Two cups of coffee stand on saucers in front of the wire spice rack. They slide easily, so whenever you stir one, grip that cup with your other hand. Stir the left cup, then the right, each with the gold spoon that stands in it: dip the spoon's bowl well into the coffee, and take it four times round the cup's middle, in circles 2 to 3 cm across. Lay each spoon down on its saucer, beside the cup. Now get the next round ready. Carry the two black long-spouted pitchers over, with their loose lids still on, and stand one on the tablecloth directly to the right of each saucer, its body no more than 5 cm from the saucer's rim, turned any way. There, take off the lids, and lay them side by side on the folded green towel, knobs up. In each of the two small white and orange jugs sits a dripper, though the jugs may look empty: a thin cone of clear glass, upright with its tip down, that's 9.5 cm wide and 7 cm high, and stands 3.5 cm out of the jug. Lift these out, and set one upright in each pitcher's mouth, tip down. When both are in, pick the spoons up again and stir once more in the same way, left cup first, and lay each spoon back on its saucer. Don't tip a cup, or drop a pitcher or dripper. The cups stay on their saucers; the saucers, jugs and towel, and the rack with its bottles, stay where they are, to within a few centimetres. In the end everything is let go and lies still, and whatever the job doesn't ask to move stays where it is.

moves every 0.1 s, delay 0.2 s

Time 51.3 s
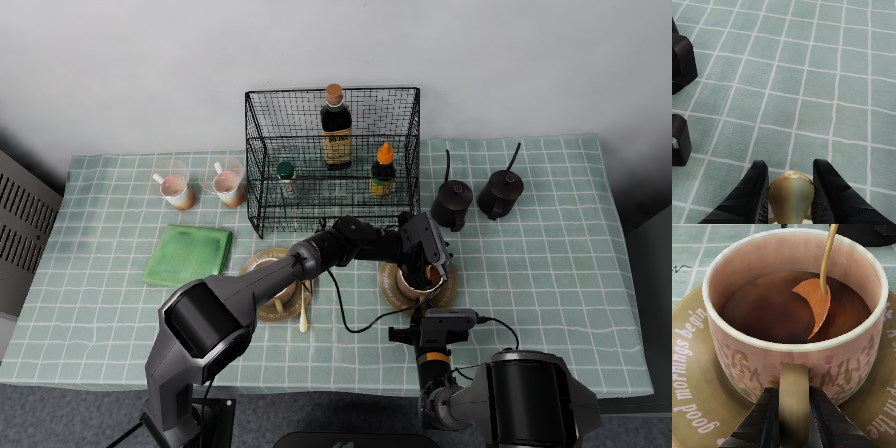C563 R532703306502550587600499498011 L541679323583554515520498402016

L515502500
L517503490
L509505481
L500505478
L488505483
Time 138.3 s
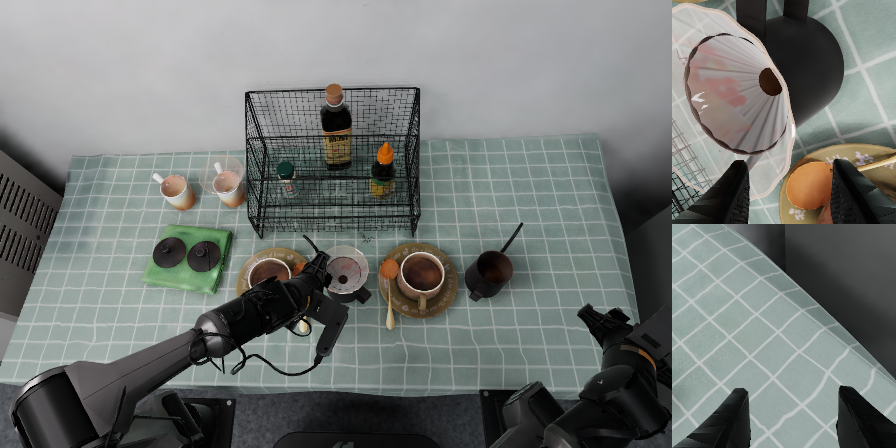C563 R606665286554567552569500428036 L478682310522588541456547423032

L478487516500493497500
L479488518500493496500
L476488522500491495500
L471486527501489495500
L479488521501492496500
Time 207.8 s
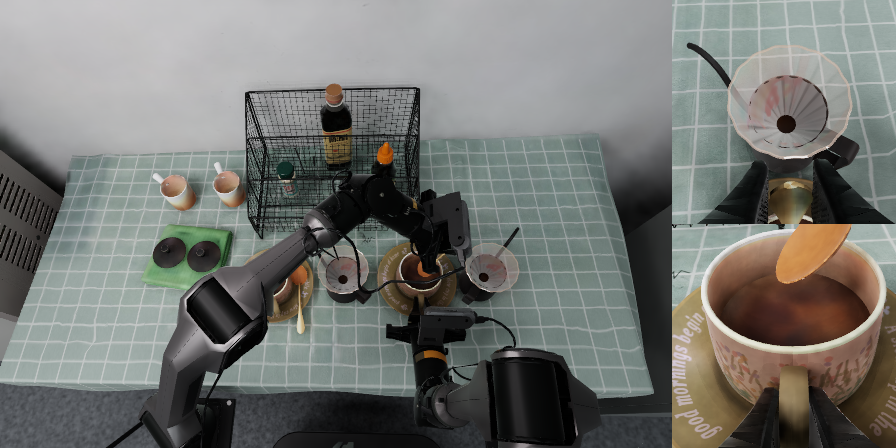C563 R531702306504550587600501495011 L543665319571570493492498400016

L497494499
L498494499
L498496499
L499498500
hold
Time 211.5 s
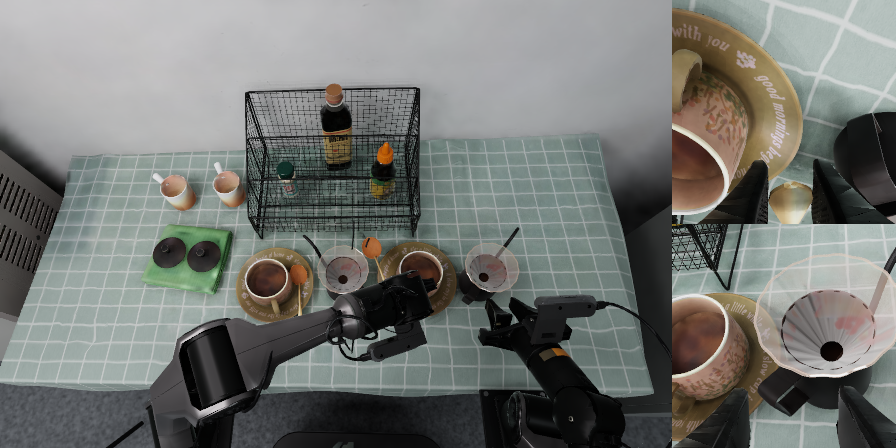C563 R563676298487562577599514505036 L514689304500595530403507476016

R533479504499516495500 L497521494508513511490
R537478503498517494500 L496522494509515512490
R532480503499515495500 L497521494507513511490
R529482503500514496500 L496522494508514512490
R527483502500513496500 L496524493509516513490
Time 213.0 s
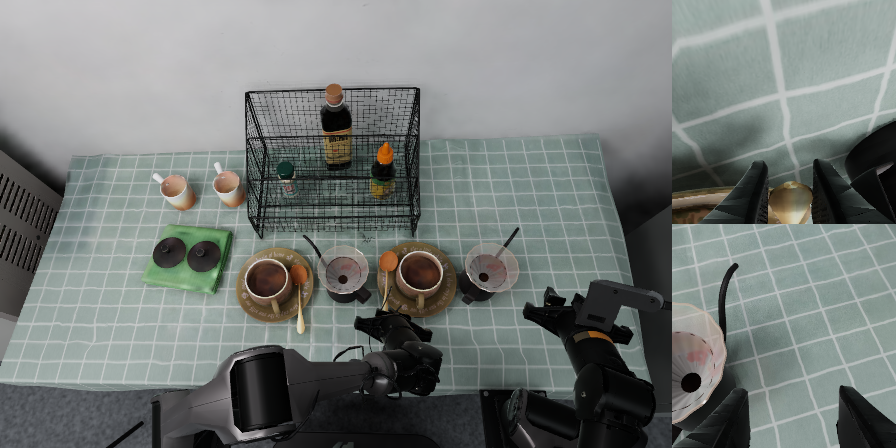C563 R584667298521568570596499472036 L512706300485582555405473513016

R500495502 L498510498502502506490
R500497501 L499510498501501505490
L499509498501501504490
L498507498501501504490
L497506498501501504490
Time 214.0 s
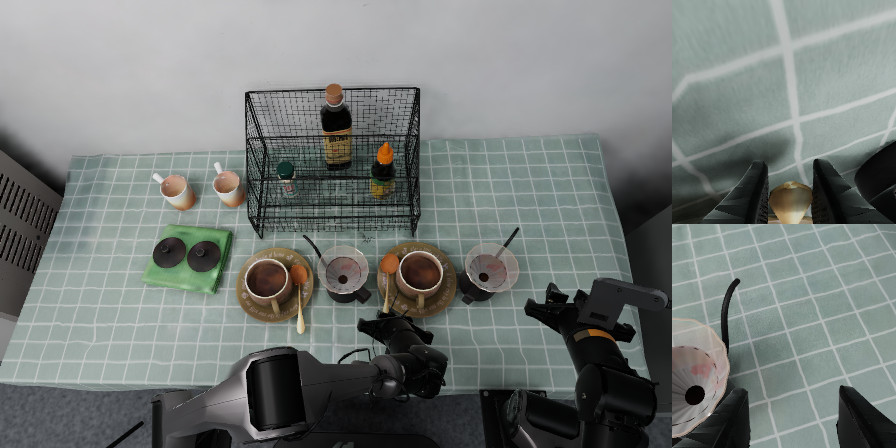C563 R584665299521567571596500471036 L512709300482581556406470513016

L498503498
L498502499
L499502500
L499502500
L499502500
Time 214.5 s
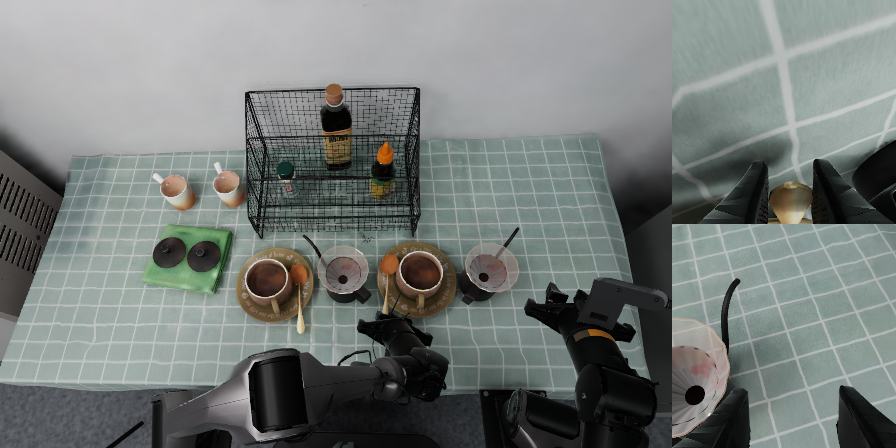C563 R584665299521567571596500471036 L512709300481580557406467514016

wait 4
L500501500500500500515
L500501500500500500515
L500501500500500500511
hold
hold
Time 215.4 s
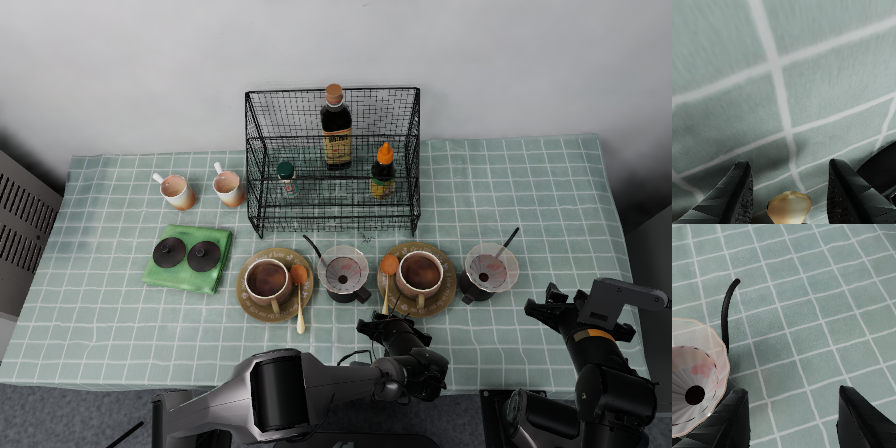C563 R584665299521567571596500471036 L512710300480580557407466514030

hold
L502498499
L502496499
L501487497
L501478495
L494466490500499498530
L486457486500498497530
L469454485500497497516
L455456486500496497500
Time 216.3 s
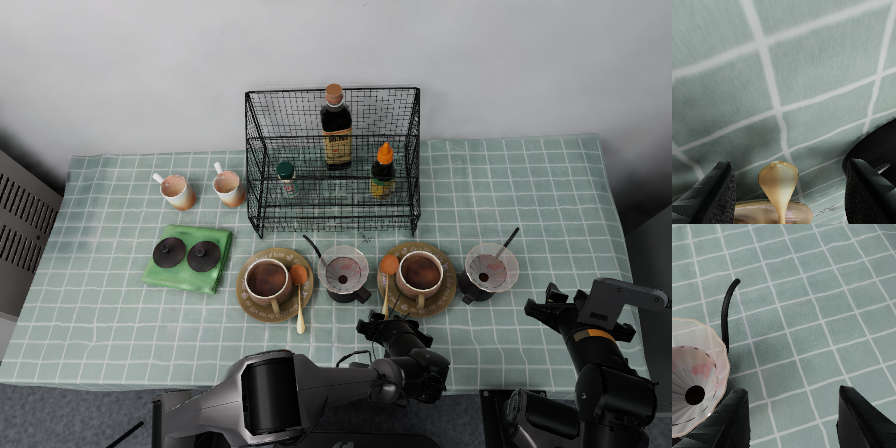C563 R584665299521567571596500471036 L511702297482580556406468515059

L451463492500495497500
L454470496501495497500
L457474499501495497500
L468481500501496498500
L468483502501495498500
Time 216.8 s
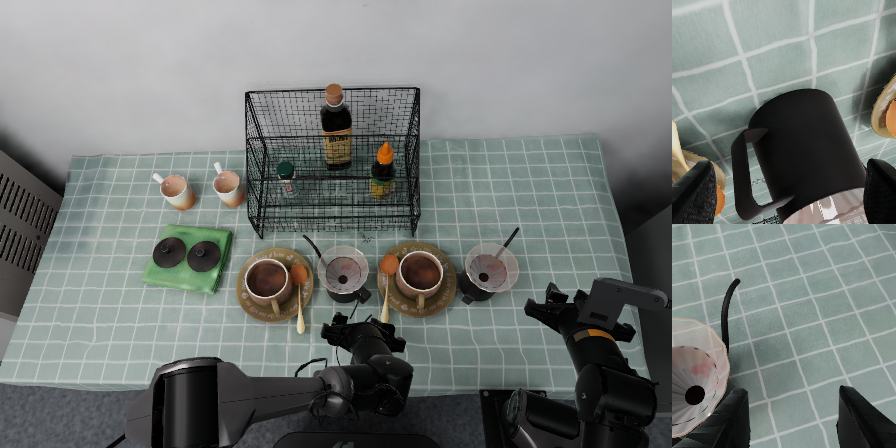C563 R584665299521567571596500471036 L493688293483581556405472512060

L463482503501495498500
L457480504501495497500
L466484503501496498500
L468486503501496498500
L468487503502496498500
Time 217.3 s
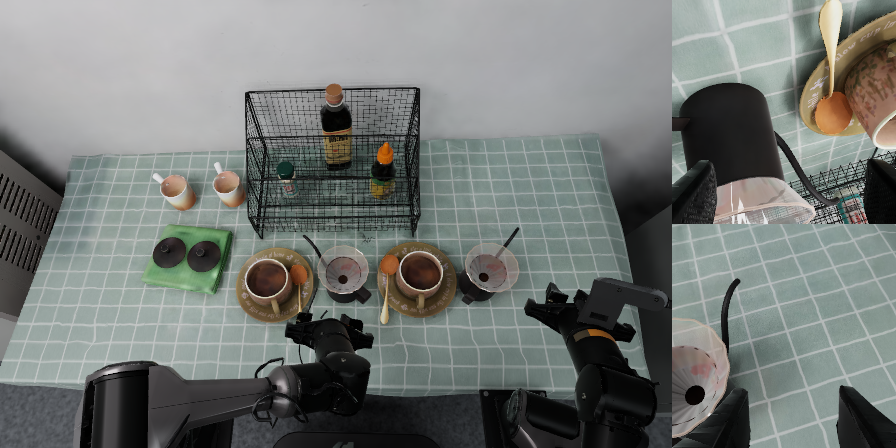C563 R584665299521567571596500471036 L481682294483581556404474509060

L467488504502497498500
L471489503501497498500
L477490504501498499500
L481491503502498499500
L483493502
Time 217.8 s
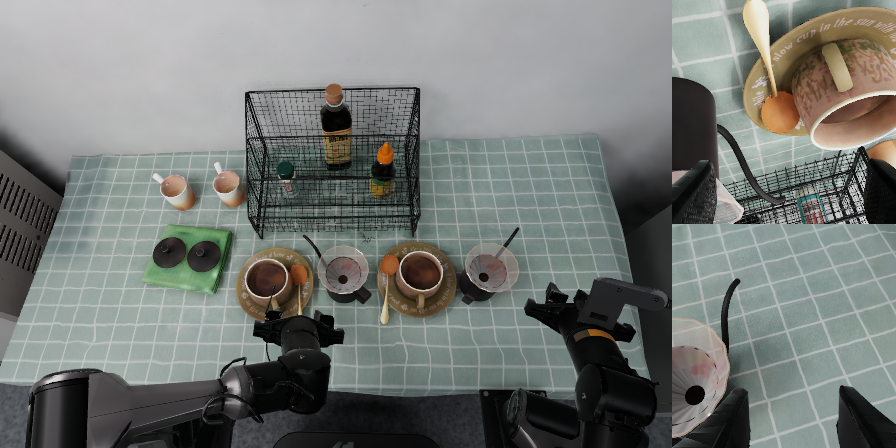C563 R584665299521567571596500471036 L470679295484581556403477506060

L485494502
L486494503
L487494503502498499500
L486494503
L489494503
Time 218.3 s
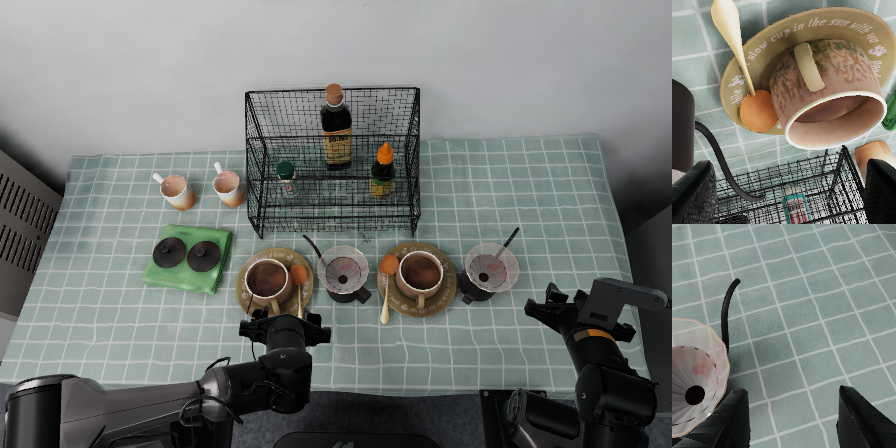C563 R584665299521567571596500471036 L465678294485581556403478505060

L492494503
L493495503
L494495502
L495496502
L495496502
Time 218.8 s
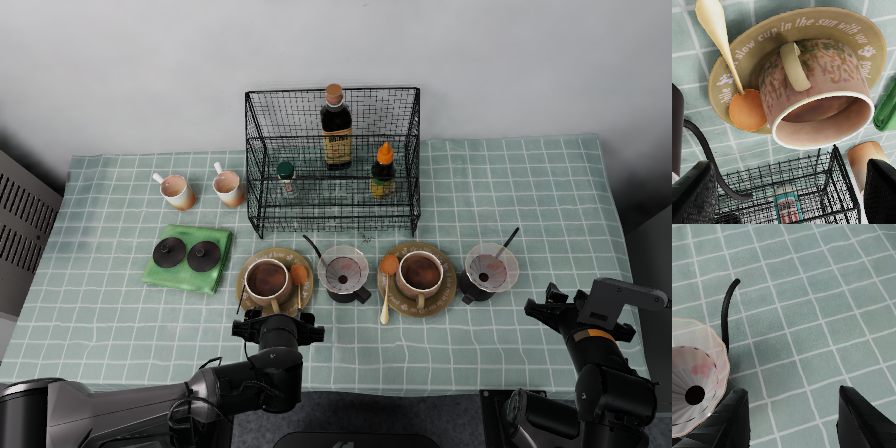C563 R584665299521567571596500471036 L463677295485581556402479504060

L495496502
L495496502
L496496502
L497497502
L499499501
hold
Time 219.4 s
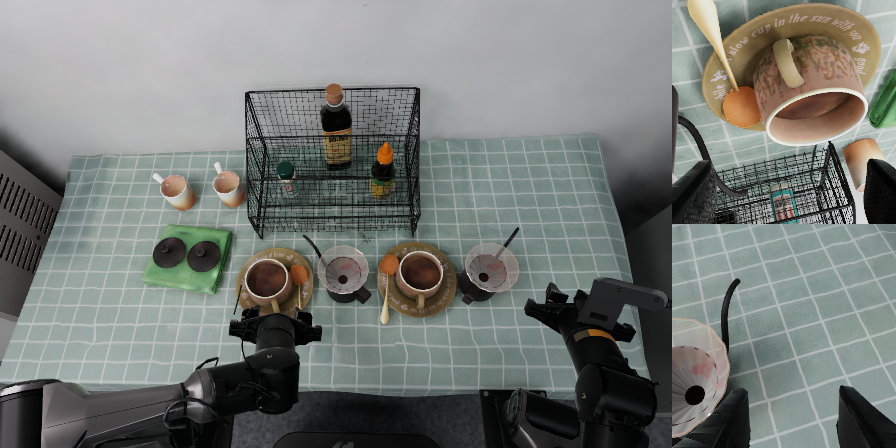C563 R584665299521567571596500471036 L462676295484581557402479504060

hold
hold
hold
hold
hold
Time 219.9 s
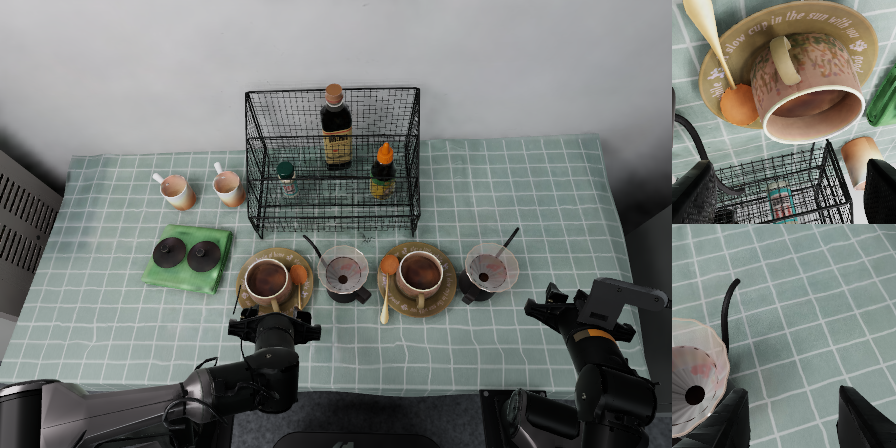C563 R584665299521567571596500471036 L462676295484581557402479504060

hold
hold
hold
hold
hold
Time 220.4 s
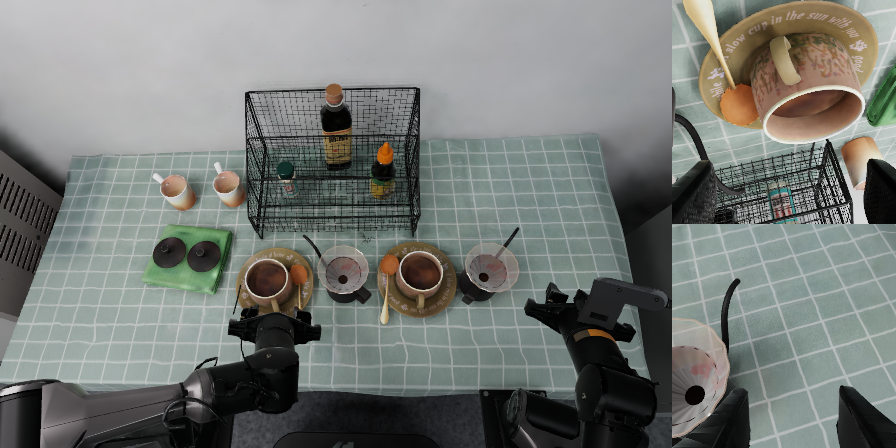C563 R584665299521567571596500471036 L462676295484581557402479504060

hold
hold
hold
hold
hold
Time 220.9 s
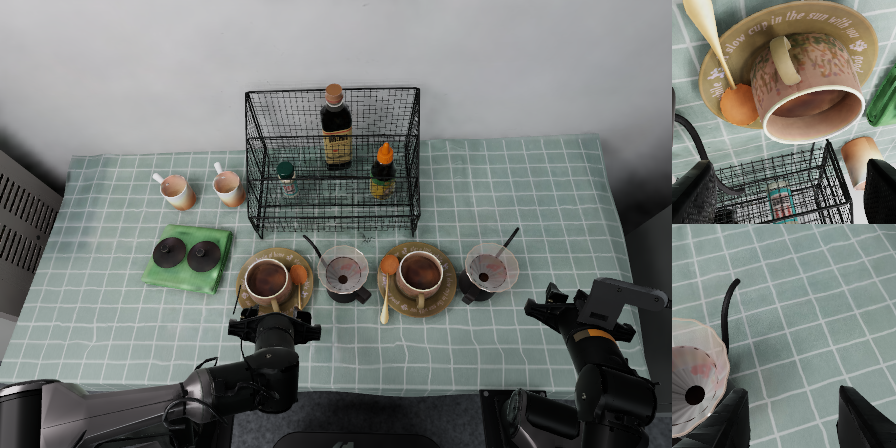C563 R584665299521567571596500471036 L462676295484581557402479504060

done
